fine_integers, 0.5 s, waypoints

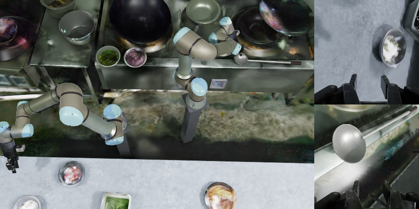R 187 -702 184, -40 -36 -84, -65 -53 54, 45. L -155 969 161, -56 16 -82, -80 14 58, 45. Camera -880 293 1920, 44 -15 -89, -32 -95 0
18710,-70211,18409,23568,-11047,-2896,4475,-15547,96914,16096,17195,-20882,-7125,4460

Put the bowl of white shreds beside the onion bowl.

18717,-70192,18396,23576,-11042,-2896,4535,-25436,95339,12475,17807,-19325,-6578,4466
